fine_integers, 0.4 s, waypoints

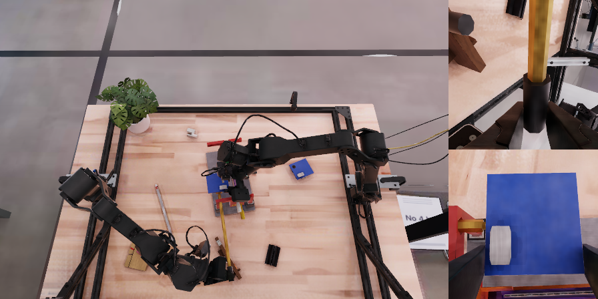R 16 16 124, -6 49 -87, 99 15 1, 64. L -272 5 111, -14 -86 -48, 8 -50 86, 15. Camera -303 8 1029, 43 1 -90, 1 -100 -1
1623,1625,12375,-17681,-20578,-4864,6369,-27190,472,11113,20816,-5,-1993,1498

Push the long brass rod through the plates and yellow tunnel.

1440,1624,12272,-17549,-20584,-4716,2278,-24983,601,10731,20875,119,-1685,0
